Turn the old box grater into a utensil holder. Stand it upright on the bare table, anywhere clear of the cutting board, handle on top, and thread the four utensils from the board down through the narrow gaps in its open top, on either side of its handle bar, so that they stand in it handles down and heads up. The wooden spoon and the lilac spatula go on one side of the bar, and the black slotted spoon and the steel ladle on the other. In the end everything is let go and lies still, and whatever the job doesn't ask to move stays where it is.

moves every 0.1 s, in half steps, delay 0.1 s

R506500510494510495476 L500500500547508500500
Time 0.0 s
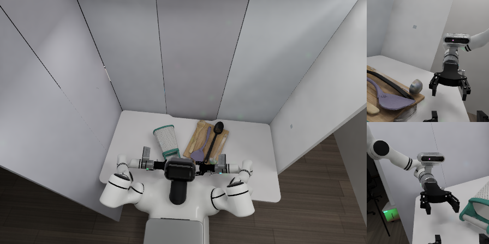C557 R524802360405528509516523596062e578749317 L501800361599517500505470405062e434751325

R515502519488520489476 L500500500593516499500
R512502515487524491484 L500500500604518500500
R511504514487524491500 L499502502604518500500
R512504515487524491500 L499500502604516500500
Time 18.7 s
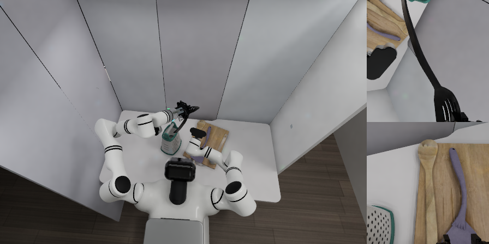C557 R534807396514592537594500465037e569734341 L516704407553552567457448574003e429689361

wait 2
R490512511 L488516505504504502497
R478522520 L477534509504508505497
R467526524 L470550514500502500497
R466524525e465484516 L471550517
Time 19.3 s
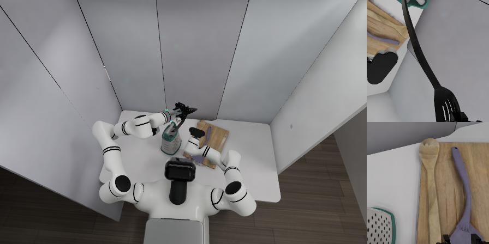C557 R532810399514592537593500464037e566733342 L513709408554552567460446574003e425693360

R469526525e464480517 L470556523497498494497
R469526525 L466556530496498491497
R477524518 L466560530496498491497
R481522510 L467562528494498490497
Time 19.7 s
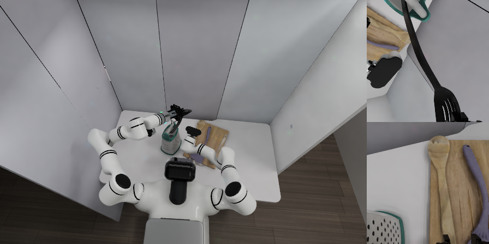C557 R528816404514592537593500464037e560731344 L507719413555551566458448574003e417704355

R490516506 L479542518494498495497
R495516506e489488508 L479544518494496495497
R498520508e489488508 L481552519497500492497
R502512510 L479550514497498494497
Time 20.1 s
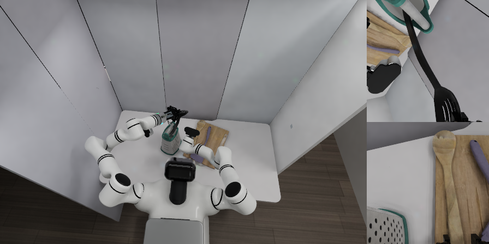C557 R526820405514592537594500465037e557730345 L503729417557550565455452576003e412714350

R501514507 L483548511495496493497
R497520505 L484554514496498491497
R496516503 L483548511494498495497
R495508502 L486542509497498494497
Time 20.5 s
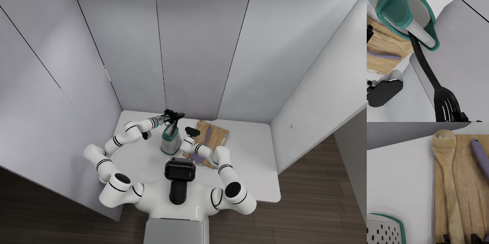C557 R527823407514592537593500465037e555730345 L498739420558549565452456576003e409722343

R497506501e494488508 L494542508497500492497
R497506501e494486508 L486554509495498493497
R500500504 L494528503
R500500504 L497522501
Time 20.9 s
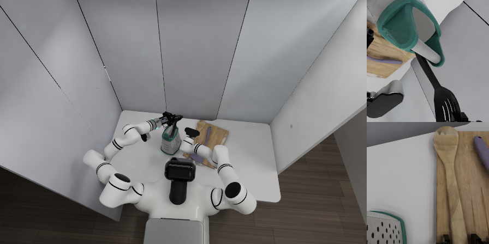C557 R527824407513592537594500465037e554728346 L496747422560548564451459577003e407727338

R501502503 L499522502497500496497
R499504502 L496526503
R496504498 L497520501
R496502498 L499516502
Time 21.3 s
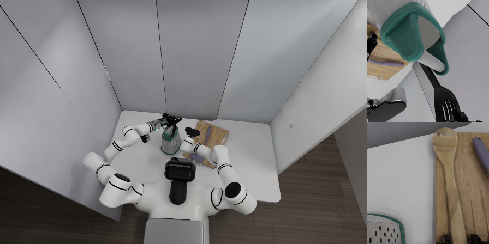C557 R527825408514592537594500465037e554728346 L496751422560548564450460577003e407729336

Re495488506 L499514502
R498502499e494488508 L499512502499498497497
R500498504 L499512502
R502502501 L499514502
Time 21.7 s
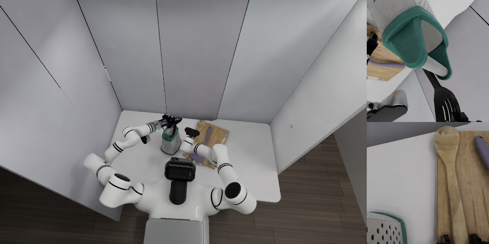C557 R527825408513592537594501465037e554727346 L495754422561548564449461577003e408731335

L499512502
L499506502
hold
hold
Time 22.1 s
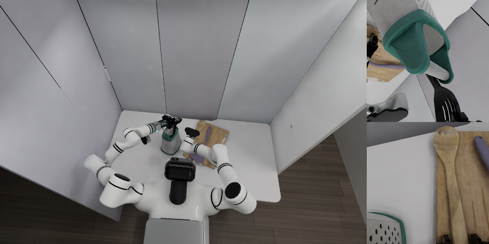C557 R527825408513592537594500465037e553727346 L495755422561547564449461577003e408732334

hold
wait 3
L500504500
L500508500
L501506498
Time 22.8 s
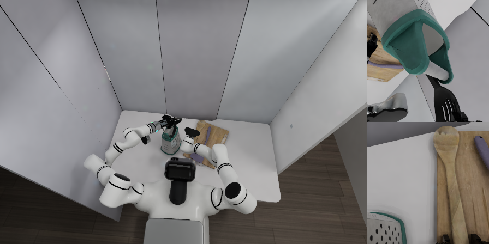C557 R527825408513592537594500465037e553727347 L495755422561547564449461577003e408732334

L499506497
R502500501498500499463 L499506497498500499529
R500500500498500499463 L499506497498500499529
R496500500500498500476 L499504497498500499522
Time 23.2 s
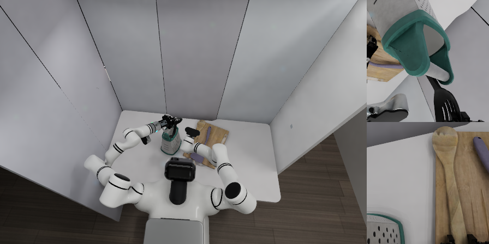C557 R527825408514592537594500465024e553727347 L495756422561547564449462577017e408732334

R496502498499498502477 L501498498500502500505
R503502499500500500477 L500498500
hold
hold
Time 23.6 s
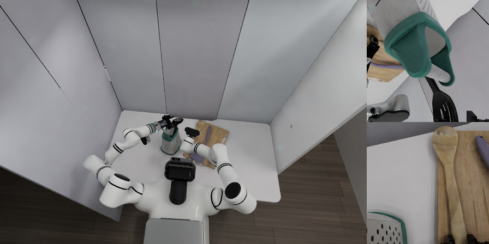C557 R527825408513592537594500465024e553727347 L495756422561547564449462577030e407732333

R500480500 L482484482
R500462500 L465470464
R504452505 L452468454
R506466505 L463482467497498501500
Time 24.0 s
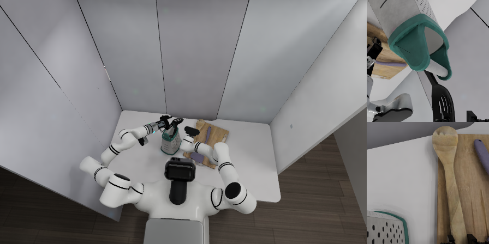C557 R526821407513592537594500466024e556725348 L491752417562546563449462577030e403730331

R503450504502498501490 L471474478486494493509
R501428498501494503490 L474456480474492484509
R512420499506484505490 L483454489473492483506
R521424495510478507490 L494464499472492485500
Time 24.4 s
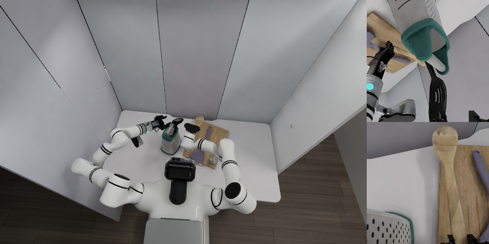C557 R525809407509592538596502471024e563720351 L486745413562549561443476578038e398725329

R524452497506484505490 L498478504480494490500
R525450500508482506490 L500470504480494487500
R513436489509474509490 L499466502471490483500
R518428491511472510490 L501456507470490480500
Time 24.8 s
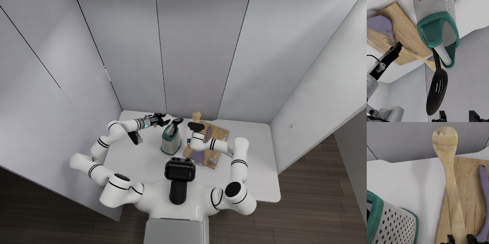C557 R527799405499590543599508485024e576717351 L485740413564553556437494578039e398719333

R523428491511472510490 L502460505469492482500
R521428490511470510490 L500458504467490481500
R521428490511470510490 L500456504468490479500
R521428490510472512490e578470450 L500456504470490480500
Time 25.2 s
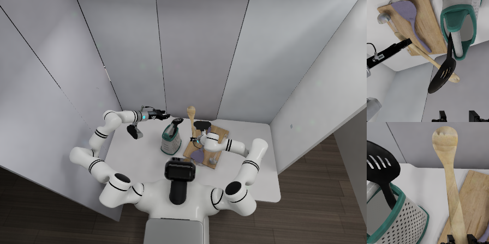C557 R528784402482586547598515509024e594709346 L485732415568555549432522570039e399712339

R520428488510472512490e572472445 L502456505470490480500
R520432483510472512490 L503456504470492480500
R517430484510472512490 L500456504468490479500
R518428487510472512490 L502456505468490479500
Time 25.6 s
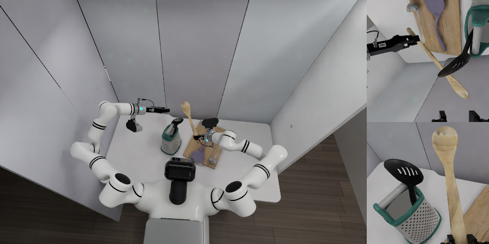C557 R531767399462580547590522537024e609701335 L485722416573555541432550554039e402706344

R516428486510472512490 L503454504470490480500
R518430487508474511490 L503454504470490480500
R517430484508472511490e524496458 L503454504470492480500
R514430482507472513490e517510468 L500454504470492480500
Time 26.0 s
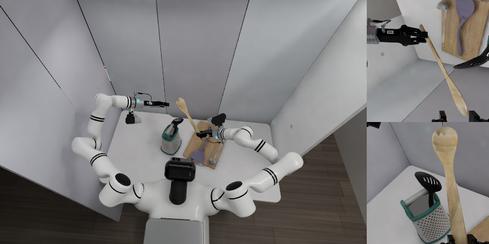C557 R533754396447574543579524556024e617694325 L485715417577552535437568537039e404701347

R514436478505472512490 L503454504469490477500
R511434479505470512490 L503454504469490477500
R510432480507470513490 L503454504470490480500
R503462486503484508490 L502470501483496489500
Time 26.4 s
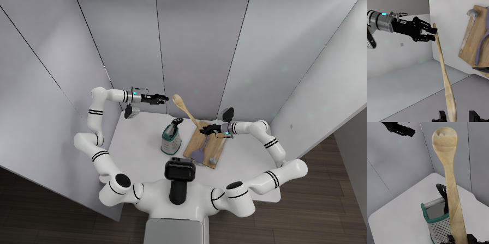C557 R536737393432565533560524576024e619696321 L484706419583547530448585511039e407696351

R497490492 L501488498
R497500496
hold
hold
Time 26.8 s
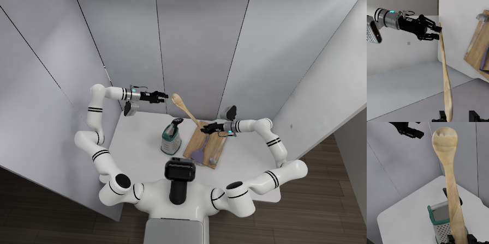C557 R536734392429563530556526578024e619696321 L484703419584546528451587506039e409694352

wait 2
L526514507501498498500
L551528515
L541528512
L535520511
L540518514
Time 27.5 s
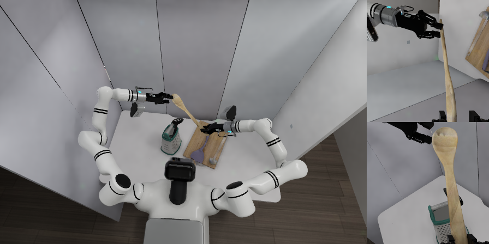C557 R536734392429563530556526578024e619696321 L491707421584545529451587506039e411697353

L537518510
L526512507
L513506505501500498461
L506502501501500498461
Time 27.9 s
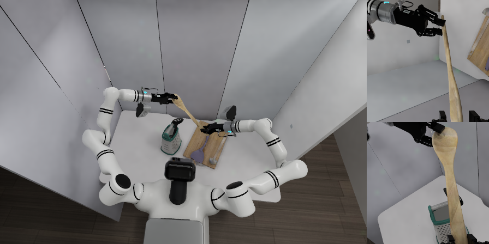C557 R536734392429563530556526578024e619696321 L497710423585545529452587506032e414699355

L503500499500500500473
L500500500500500500493
L502500501501500498493
L502500501501500498493
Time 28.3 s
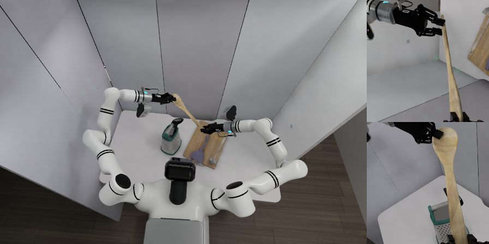C557 R536734392429563530556526579024e619696321 L497710423585545529452587507007e414699355

hold
hold
R500500500500500500516
R500500500500500500516
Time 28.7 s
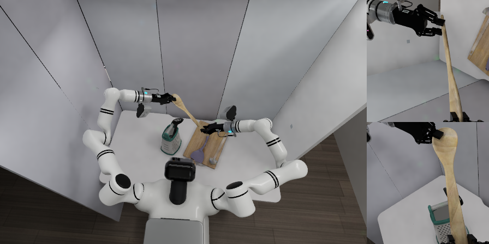C557 R536734392429564530556526578024e619696321 L497711423585545529452587507007e414700355

R500500500500500500513
hold
hold
hold
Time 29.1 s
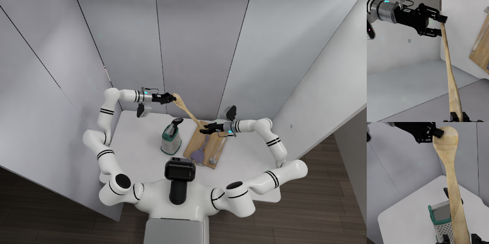C557 R536734392429564530556526578038e619696321 L498710424585544529452588507007e414700355

hold
R521482490
R541462481
R543468486
R534506495497512496496 L472494497506502510493
R529534501497524494500 L444490496515506519493
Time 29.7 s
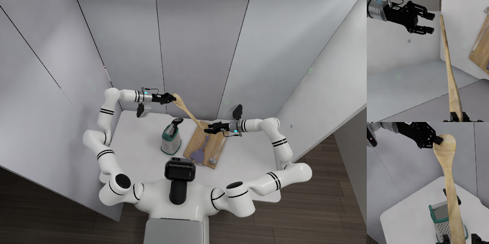C557 R542729389429563531557526578037e621693317 L497710423585545529451587508007e414699355

R521556511496532491500 L430484500518504521493
R513570518497534489500 L435482500516504517493
R506550514499522493500 L455486499511502513493
R506546514499522493500 L455486499511502513493
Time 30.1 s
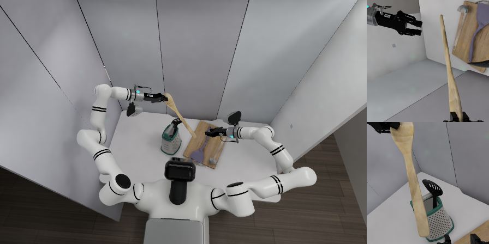C557 R544740391440568542573525563035e623692312 L485709422579552531441578519007e410693353

R506560519497530492500 L447486497515504515493
R502546513500518491500e496504512 L454488501510502512493
R501540519502518492500e493514521 L455490499511502513493
R500560518497528492500 L447486497514504516493
